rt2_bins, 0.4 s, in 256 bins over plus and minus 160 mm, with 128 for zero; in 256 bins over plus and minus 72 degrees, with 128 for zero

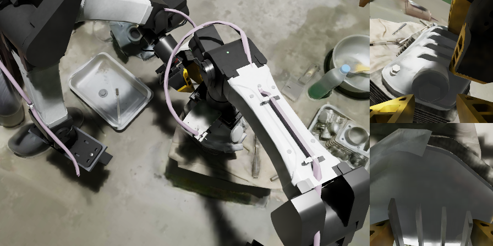R 250 17 463, 2 -2 -100, 13 99 -2, 65. L 287 99 456, -25 -88 -40, -90 5 43, 37. Camera 39 -24 1064, 23 14 -96, 52 -85 0

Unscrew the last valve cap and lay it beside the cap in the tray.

0 128 128 128 128 128 128 189 125 122 125 128 128 128 153
